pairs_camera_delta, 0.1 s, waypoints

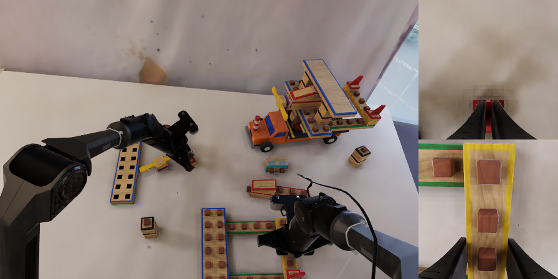R 189 264 673, -1 61 79, 100 -1 2, 31. L -61 44 835, 43 32 84, 52 68 -52, 5. Camera 733, 0 -61 -79

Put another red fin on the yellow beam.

R: position x=+5 y=+24 z=+8 rotation rx=-3.5 ry=+1.9 rz=-1.5 grip=-31 | L: position x=-1 y=-19 z=-27 rotation rx=+0.0 ry=+0.0 rz=+0.2 grip=-5
